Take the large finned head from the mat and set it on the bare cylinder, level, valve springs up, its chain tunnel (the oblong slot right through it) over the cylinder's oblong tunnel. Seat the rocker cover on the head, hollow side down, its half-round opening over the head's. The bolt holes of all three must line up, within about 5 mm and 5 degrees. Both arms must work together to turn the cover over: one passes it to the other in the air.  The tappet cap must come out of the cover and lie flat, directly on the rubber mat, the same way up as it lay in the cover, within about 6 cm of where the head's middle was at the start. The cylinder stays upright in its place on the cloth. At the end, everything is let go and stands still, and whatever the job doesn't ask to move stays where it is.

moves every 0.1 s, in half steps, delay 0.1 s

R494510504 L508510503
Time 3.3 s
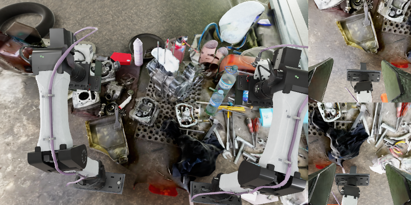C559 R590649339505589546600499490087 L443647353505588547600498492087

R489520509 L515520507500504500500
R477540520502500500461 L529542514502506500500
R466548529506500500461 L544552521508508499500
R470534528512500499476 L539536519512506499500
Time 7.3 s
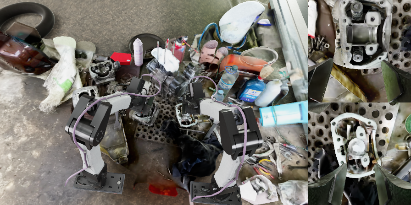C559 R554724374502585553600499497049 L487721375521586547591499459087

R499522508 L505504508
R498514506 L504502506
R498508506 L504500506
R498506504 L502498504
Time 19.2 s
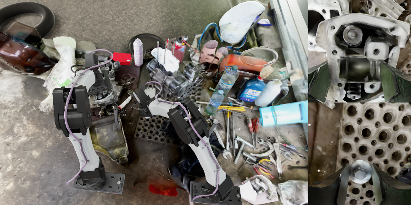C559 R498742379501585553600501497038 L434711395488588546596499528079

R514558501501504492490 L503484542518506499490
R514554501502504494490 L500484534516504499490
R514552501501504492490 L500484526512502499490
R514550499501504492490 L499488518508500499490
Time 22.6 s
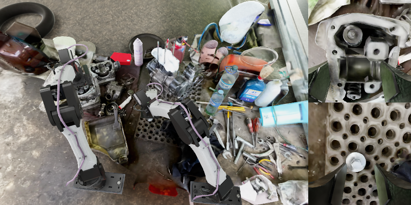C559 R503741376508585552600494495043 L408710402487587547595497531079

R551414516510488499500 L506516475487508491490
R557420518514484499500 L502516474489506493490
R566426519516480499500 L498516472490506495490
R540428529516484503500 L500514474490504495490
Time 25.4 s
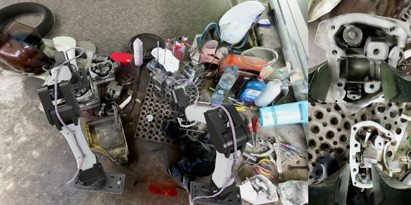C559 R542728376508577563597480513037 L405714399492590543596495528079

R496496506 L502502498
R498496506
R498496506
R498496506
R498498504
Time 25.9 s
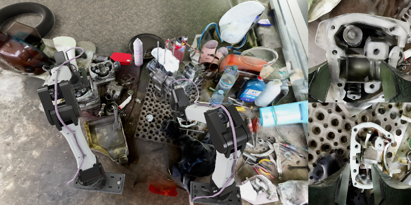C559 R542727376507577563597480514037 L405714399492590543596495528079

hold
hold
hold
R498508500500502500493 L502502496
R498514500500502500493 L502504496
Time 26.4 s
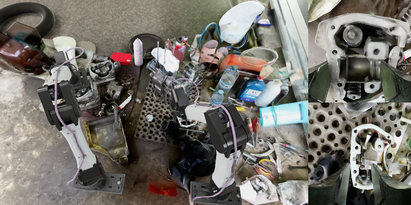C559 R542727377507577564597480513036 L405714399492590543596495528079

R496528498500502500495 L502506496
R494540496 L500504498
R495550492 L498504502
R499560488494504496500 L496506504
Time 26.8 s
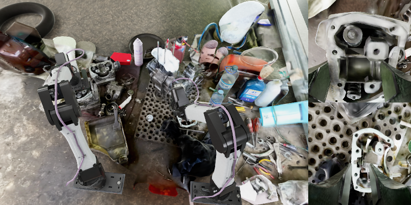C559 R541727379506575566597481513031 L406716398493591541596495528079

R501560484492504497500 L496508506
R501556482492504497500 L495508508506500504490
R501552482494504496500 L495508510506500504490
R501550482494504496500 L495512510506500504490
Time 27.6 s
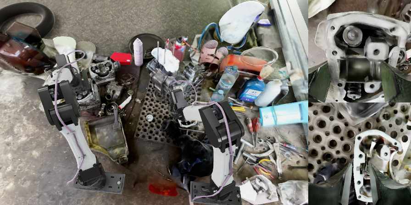C559 R540733380506575566598482512031 L406717398492590542596495528079

R502558472492502495500 L496518504
R504560470492504495500 L496518504
R504554472492504495500 L496518504
R506552470492504495500 L496518504
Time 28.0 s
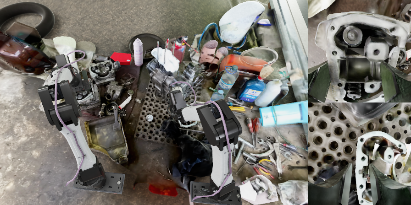C559 R540735381505574567598482512030 L406717398492590542596495528079

R508552467489504493500 L496518504
R508548467489504493500 L496518506
R508546467489504493500 L496516506
R508544467491504493500 L496516506
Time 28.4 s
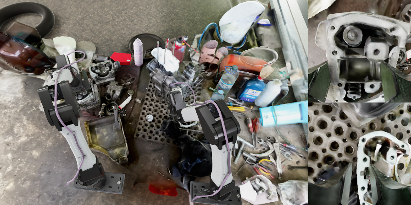C559 R539737380505575567598482512030 L406717397492590543596495528079

R510542469491504493500 L496516504
R510542467491504493500 L496516504
R512544467489504493500 L496516504
R510538469490502495500 L496516504
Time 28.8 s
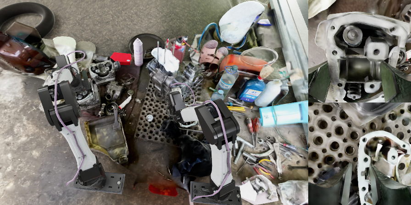C559 R539738380506575566598482512030 L406717398492590543596495528079

R509524479494502496500 L496516504
R505508492 L496516504
L496516504
L496516504
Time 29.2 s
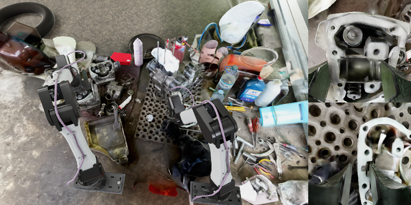C559 R540742376508577563597480512030 L406717398492590543596495528079

L496516504
L496516504
R498500500500500500470 L496516504
R498500500500500500470 L496516504
R500500500500500500486 L496516504
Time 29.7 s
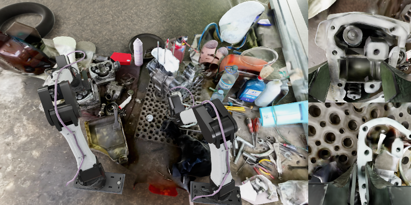C559 R540742376508577564597480511010 L406717398492590543596495528079

R502498500500500498495 L496516504
R502498500500500498495 L496516504
R502498500500500498495 L496516504
L496516504
L496516504
L496516504
L496516504
L496516504
L496516504
L496516504
L496516504
L496516504
L496516504
L496516504
L496516504
L496516504
L496514504
L496512504
L496506506
L496502506
L497496508
L495492510
L495490512
L493488515
L493490517
L493494517
L493498517
L493504517
L493508517
L493510517
L493512517
L493514517
L493514517
L493514517
L493514517
L493514517
L493512515
L497512508
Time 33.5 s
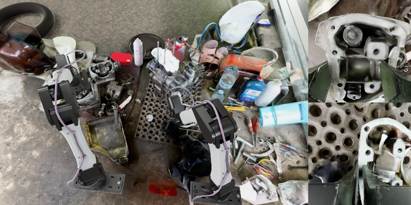C559 R540742376508577563597480511006 L405717399491589544596495528079

L498514502
L500514498
L502514496
L502514494
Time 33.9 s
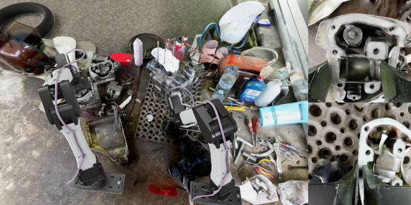C559 R540742376508577563597480511006 L405717401491589545596495528079

L501512492
L501512492
L503514492
L503514492
L501512492
L501512492
L501510492
L503510490
L503506490
L503506490
L505504488
L505502488
L503502488
L503502488
L503502486
L503502488
L503502488
L505502488
L503502488
L503502488
L503502488
L503502488
L503502488
L503502488
L503502488
L503502488
L503502488
L503502488
L503498490
L503498490
L503494490
L501492490
L501492490
L503492490
L503492490
L503492490
L503492490
L501492490
L501492492
L501492492
L504492494
L504492494
L502492494
L502492494
L502492496
L502492496
L502492496
L502492496
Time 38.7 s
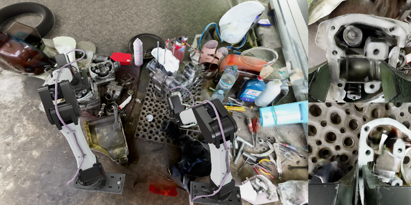C559 R540742376508577563597480511006 L405717400491589545596495528079

L502492498
L500492498
L502492498
L500492500
L498492502
L498494504
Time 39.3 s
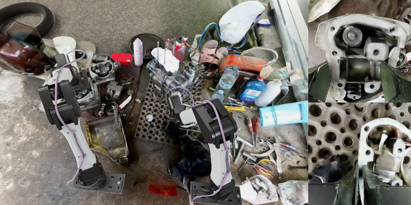C559 R540742376508577563597480511006 L405717399492590543596495528079

L498494504
L498494506
L498494506
L498494506
L497494508
L497494508
L497494510
L495494510
L495494512
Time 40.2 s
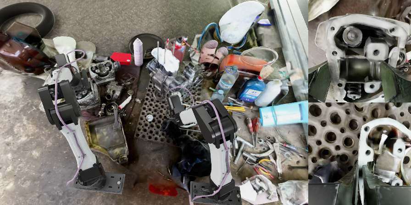C559 R540742376508577563597480511006 L405717399492590542596496528079

L495494514
L495496516
L493496519506500502490
L495498516506500502490
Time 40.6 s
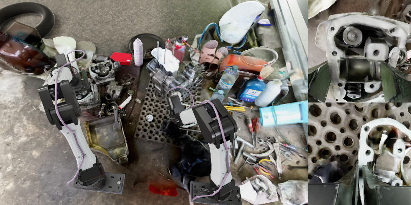C559 R540742376508577563597480511006 L405717398492591541596496528079

L495502516506502502490
L495502516506502502490
L495504514506500502490
L495504514506500502490
L495504514506500502490
L495504516506502502490
L497504516506502502490
L497504516506502502490
L497504514506500502490
L495504514506500502490
L495504514506500502490
L495504514506500502490
L497504514506500502490
L497504514506500502490
L497504514506500502490
L495504512
L495502512
L497502510
L497502510
L497502510
L497502510
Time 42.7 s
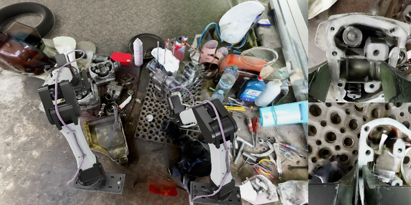C559 R540742376508577563597480511006 L405717398492591542596496528079

L499502510
L498502506
L498504504
hold
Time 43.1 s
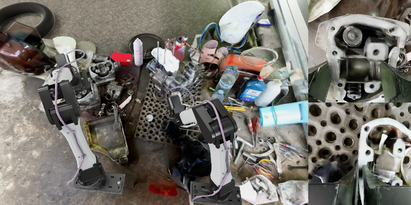C559 R540742376508577563597480511006 L405717399491590543596496528079

hold
L502504498
L502504498
L502504496
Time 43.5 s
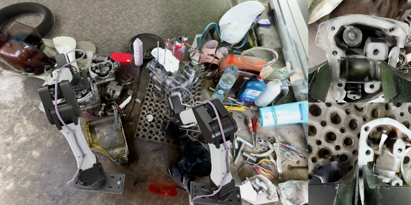C559 R540742376508577563597480511006 L405717400491589544596496528079

L502504496
L502504496
L502504496
L502504496
R500494500 L502504496498500498514
R500488500 L502504496498500498509
R500472498 L502502496498500498508
R500454496 L512516469486500495500
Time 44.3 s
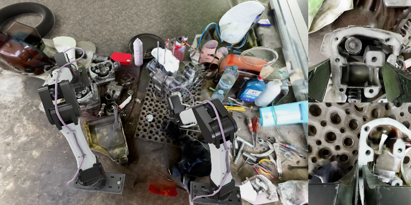C559 R540742376508577563597480511006 L403715405489585551596496528087

R499426490 L518526451477500492500
R495400492506498504494 L518522451477500492500
R488404507513498507494 L518520451477500492500
R482400505515498509494 L518514449477500492500
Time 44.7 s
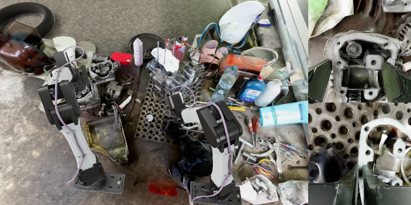C559 R542736372511580559597478512006 L403714406488584553596496528087

R482404495513496507494 L518506447477500492500
R483416489508496505494 L518502447477500492500
R473410490511486507494 L520490444477502492500
R465410490515480509494 L520480440477502492500
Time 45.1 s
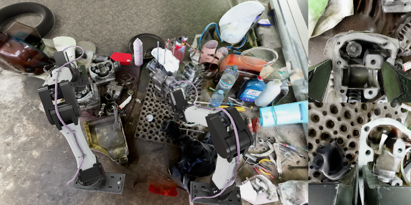C559 R542725369510580560597478513006 L403713406488584553596496528087

R452422495515466511494 L519474436475500492500
R438436496517454513494 L519472432473500492500
R426456499517444513495 L519468428473500490500
R420466500517438515494 L520466422471500490500
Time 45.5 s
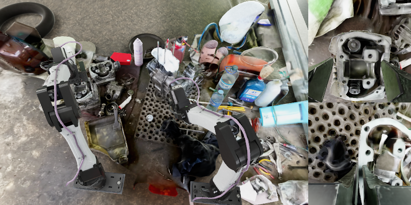C559 R540716367503578562594476525006 L403705406488583555596496527087

R413460510523434516494 L526464416471504490467
R405448521532434520494 L530462414471508488467
R402436527538434523494 L540466411471514488480
R398430531542432525494 L548470410471520486500
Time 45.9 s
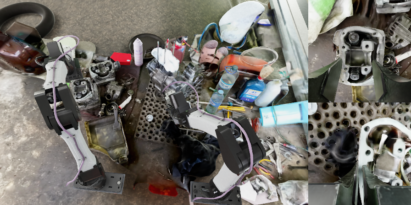C559 R534718362489580559584476549006 L404695403489582556596495526054

R396426532546432527494 L557478406471528486500
R396424532548432527494 L565482405473534484500
R394422532550432526494 L571484407473538484500
R390416534552432528494 L575488406473538484500
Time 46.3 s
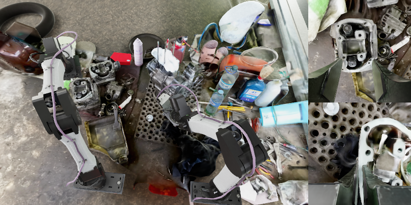C559 R528718361472577558569474568006 L409686399497582557599494515054

R388410534556432530494 L579494404471540482500
R388408534560432530494 L581498404471540482500
R388406532562432532495 L589500405471542482500
R388406532562430532495 L596498407473542482500
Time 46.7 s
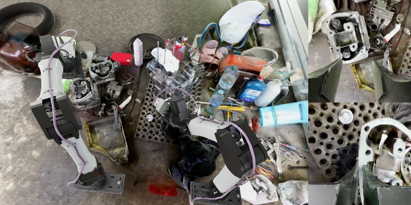C559 R522718361457571556551468580006 L415679394508581558600491498054

R386404532564430531494 L599498405475542482500
R386404532566430531494 L597500403475540482500
R388410528568430531495 L597508401473540482500
R387416522568430531494 L597516399471540482500
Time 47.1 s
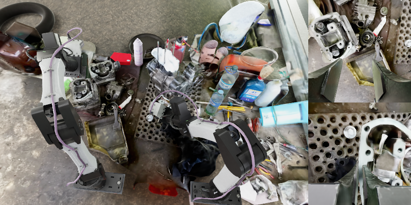C559 R515715362442562553532458585006 L426672390520578559597490480054

R389416516568430531494 L601524398468540480500
R389410514573430533494 L601524398468540480500
R389400514577430535494 L603524398470540480500
R389394514579430536495 L605524398470540480500
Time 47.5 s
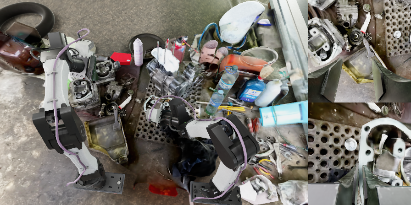C559 R508717363431555546513447584006 L437668385533576556592488462054

R403392511569442535494 L580530408469530484500
R404388509571442537494 L578528410471528484500
R402384509575440539494 L582530408471530484500
R410386508569446537494 L568534413469524486500
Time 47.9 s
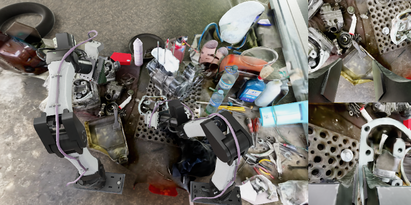C559 R502717363422548540501436577006 L448666381543574552585486449054

R408384507571442537494 L568528415471526486500
R416376508565450537494 L545532423469516490500
R421372512561456538494 L533538425465512492500
R429370513555464538494 L523540430465508492500
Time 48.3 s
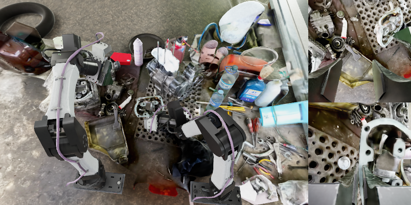C559 R499719363417544534492430571006 L455664379550571549579485441054

R433372513553466538494 L517542433465506492500
R421372512561456540494 L535538425465514492500
R422376510559456538494 L535538425465514492500
R418380508567450537494 L537532427469514492500
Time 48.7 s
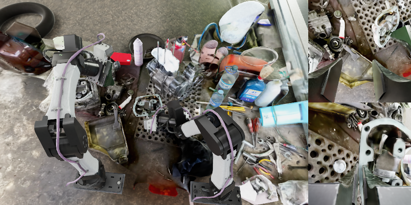C559 R496717364414540533490426566006 L457665377552572547578483439054

R418384500573446537494 L531526432471512492500
R414388498581440538494 L523526436471508494500
R413390492585438538494 L520524440473506494500
R417386488585438540494 L516526443472506496500
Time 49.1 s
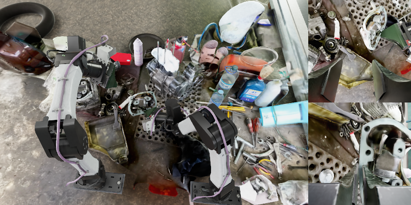C559 R490717366409533526485417553006 L460665376555571544575482436054

R425382483581442540494 L512528443472504496500
R432380481577446539494 L512528445472504496500
R444384476567454535494 L512528445472504496500
R450390474563456534494 L510524449474504496500
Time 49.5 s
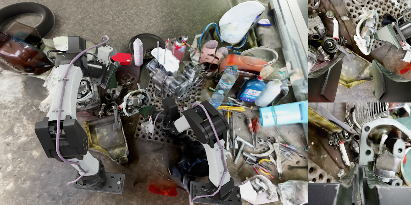C559 R484715368405524517483408535006 L461666375555571543574481436054

R452400473561456534494 L507520455478502498500
R450406474560456532494 L503514464482502497500
R454410471556458530495 L502512472486500499500
R460410469554460530494 L503506482490500499500
